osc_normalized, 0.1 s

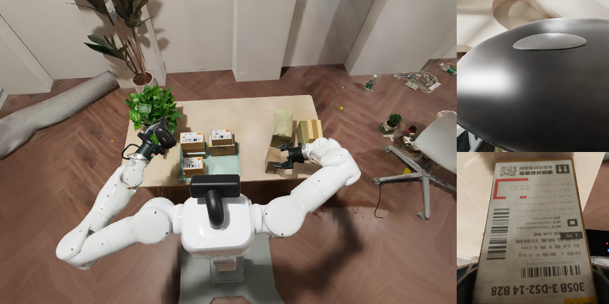R 408 -271 113, 11 82 -57, -99 14 0, 74. L 442 267 345, 89 -46 7, -22 -54 -81, 50. Camera -199 -46 1256, 49 1 -87, 0 -100 -2

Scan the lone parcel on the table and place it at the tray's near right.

[0.003, 0.001, 0.005, 0.002, -0.008, 0.000, 0.16, 0.000, 0.000, 0.000, 0.000, 0.000, 0.000, 0.89]
